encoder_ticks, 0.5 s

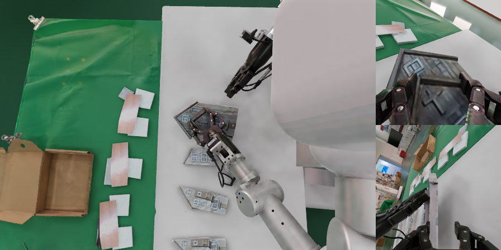R joints -8 26 -67 61 117 -80 21, 143 -200 93, 52 73 -44, 7 -55 -83, 47. L joints -16 -29 141 -94 -156 -2 42, 256 -96 92, 52 -70 -48, -66 -70 29, 69. Camera 279 105 990, 2 -18 -98, -100 -9 0
1963,2347,1283,2746,3381,1133,2284,47,1862,1722,3651,975,276,2022,2526,69

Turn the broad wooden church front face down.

2003,2289,1210,2781,3375,1192,2290,48,1885,1719,3617,992,275,2083,2522,52
